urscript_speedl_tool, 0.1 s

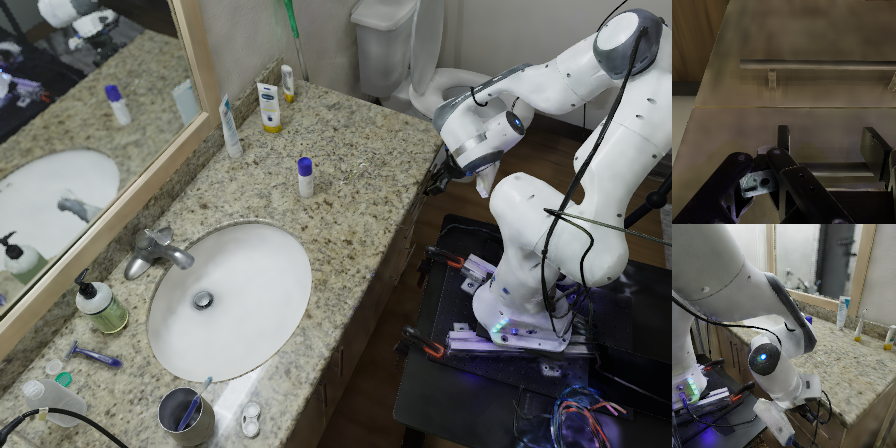R 277 1102 925, -42 89 19, -44 -2 -90, 57. Camera 1000, 0 81 58, 100 0 0

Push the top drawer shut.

speedl(in_tool([0.000, 0.000, 0.000, 0.00, 0.00, 0.00]), a=5)
rq_move(91)
